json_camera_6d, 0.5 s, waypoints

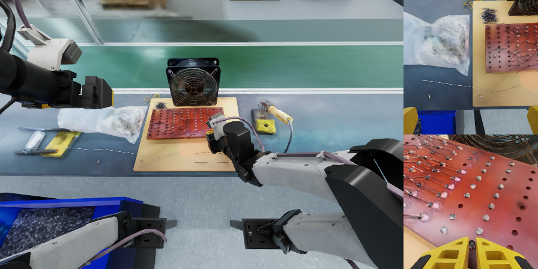R 36 -6 567, -44 -39 81, 86 -45 25, 5. L -270 -80 332, 1 4 100, 100 0 -1, 94. Camera 550, -1 -50 -87
{"right": {"position": [0.036, -0.006, 0.567], "rotation": [-0.265, -0.805, -0.530, 0.857, -0.449, 0.253], "gripper": 0.005}, "left": {"position": [-0.270, -0.080, 0.332], "rotation": [-0.001, -0.999, 0.037, 1.000, -0.002, -0.015], "gripper": 0.094}}

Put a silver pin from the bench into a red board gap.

{"right": {"position": [0.036, -0.006, 0.567], "rotation": [-0.266, -0.805, -0.530, 0.857, -0.449, 0.252], "gripper": 0.020}, "left": {"position": [-0.270, -0.080, 0.332], "rotation": [-0.001, -0.999, 0.035, 1.000, -0.001, -0.015], "gripper": 0.094}}
